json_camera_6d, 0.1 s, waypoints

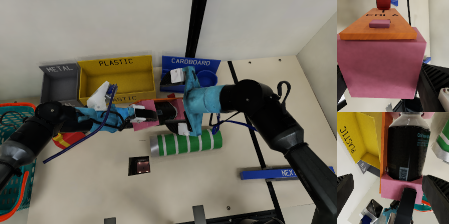R -1 -24 551, -64 1 77, 11 99 8, 92. L -70 26 582, 75 5 66, 65 -24 -72, 76. Camera 706, 2 -42 -91
{"right": {"position": [-0.001, -0.024, 0.551], "rotation": [0.757, -0.138, 0.639, 0.113, 0.990, 0.080], "gripper": 0.092}, "left": {"position": [-0.070, 0.026, 0.582], "rotation": [-0.124, -0.969, 0.215, 0.648, -0.243, -0.722], "gripper": 0.076}}

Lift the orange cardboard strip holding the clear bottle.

{"right": {"position": [-0.002, -0.016, 0.569], "rotation": [0.760, -0.129, 0.637, 0.112, 0.991, 0.068], "gripper": 0.092}, "left": {"position": [-0.068, 0.022, 0.578], "rotation": [-0.140, -0.969, 0.202, 0.642, -0.244, -0.727], "gripper": 0.036}}
